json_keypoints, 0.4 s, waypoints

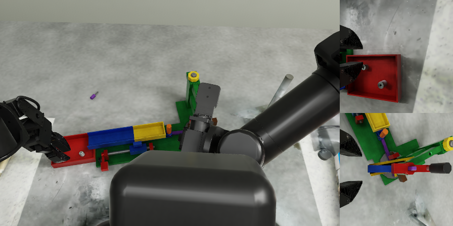R 360 -49 171, 48 -11 -87, -22 -98 0, 43. L 354 358 86, 6 -25 -97, 98 21 0, 23. Camera -20 18 833, 59 2 -81, 4 -100 0
{"right": {"points": [302.0, -36.6, 275.3, 367.2, -18.5, 171.3, 353.2, -80.1, 171.0]}, "left": {"points": [347.2, 388.0, 201.5, 375.4, 362.1, 85.7, 333.0, 353.0, 85.5]}}

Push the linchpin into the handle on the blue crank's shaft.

{"right": {"points": [336.3, -44.1, 233.8, 401.8, -30.4, 130.5, 389.9, -83.6, 130.3]}, "left": {"points": [347.0, 388.1, 201.3, 375.4, 362.3, 85.5, 332.7, 353.2, 85.3]}}
